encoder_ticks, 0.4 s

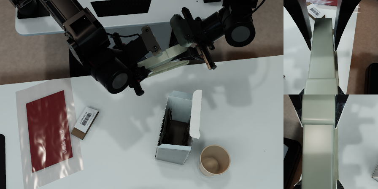R joints 35 116 103 -59 -41 -65, 310 45 148, -20 67 -71, 96 27 -2, 30. L joints -12 80 61 -41 46 53, 292 114 165, 17 -78 -60, -97 -24 3, 28. Camera 713 -12 951, -38 4 -93, 11 99 0
2444,3366,3217,1374,1586,1313,30,1915,2962,2743,1581,2574,2648,28

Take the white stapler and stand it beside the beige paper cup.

2444,3368,3221,1370,1588,1309,66,1916,2961,2740,1582,2575,2649,0
